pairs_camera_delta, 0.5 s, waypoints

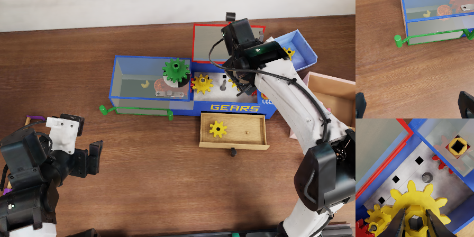R 177 -117 813, 13 -4 99, 66 75 -6, 20. L -224 55 695, 17 -38 91, 98 18 -11, 84. Camera 885, -1 -37 -93

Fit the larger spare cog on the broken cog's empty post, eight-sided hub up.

R: position x=+15 y=-19 z=+18 rotation rx=-3.5 ry=+13.9 rz=+4.0 grip=-13 | L: position x=-4 y=+4 z=+6 rotation rx=-1.5 ry=-1.2 rz=+0.1 grip=+1
